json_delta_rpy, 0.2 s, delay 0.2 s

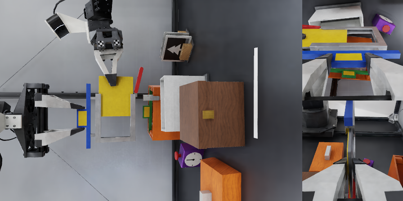R 172 -32 227, 1 99 -13, 100 -1 5, 4. L 166 52 303, 1 0 -100, 1 100 0, 40. Camera -297 11 227, 98 1 -17, -17 0 -98

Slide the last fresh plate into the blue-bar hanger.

{"right": {"position": {"x": -0.5, "y": 5.1, "z": 0.1}, "grip": 0.00}, "left": {"grip": 0.00}}
